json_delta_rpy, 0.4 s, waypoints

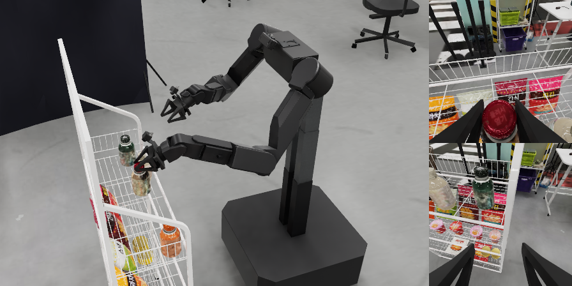R 605 -123 127, 88 21 -43, 24 -97 1, 57. L 804 217 162, 90 -15 -42, -16 -99 0, 38. Base. Camera 1027 1628 1218, -28 -78 -56, -94 34 0

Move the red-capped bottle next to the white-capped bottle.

{"right": {"position": {"x": 0.1, "y": 0.2, "z": 0.2}, "grip": 0.58}, "left": {"position": {"x": -14.9, "y": -24.5, "z": -8.9}, "rotation": {"roll": -0.1, "pitch": 0.4, "yaw": -0.6}, "grip": 0.10}, "base": {"forward": -0.1, "left": 0.0, "turn_left": 0.0}}
